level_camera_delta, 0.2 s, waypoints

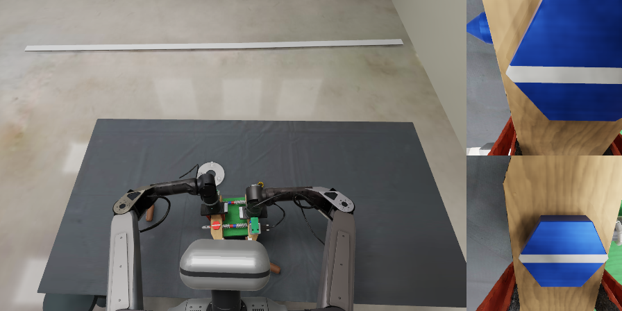R 63 1091 330, 0 100 -1, -100 0 -5, 46. L -85 1100 319, 11 96 -25, 99 -10 5, 46. Camera 1212, -1 87 50, 100 2 0

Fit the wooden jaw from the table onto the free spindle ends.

R495500500501500501454 L500501500500500502456
